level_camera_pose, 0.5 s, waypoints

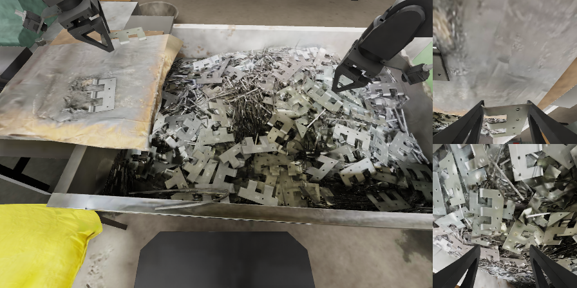R 302 321 367, -5 98 18, -61 12 -78, 60. L -258 263 440, 22 96 17, -35 -8 93, 51. Base. Camera 503, 0 86 51, 100 0 0
R575580342495598518439512422060 L435566360522596517465492593051 B500500500

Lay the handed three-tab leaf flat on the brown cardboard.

R588595343496598519431511429060 L434573360521596516464492593037 B500500499
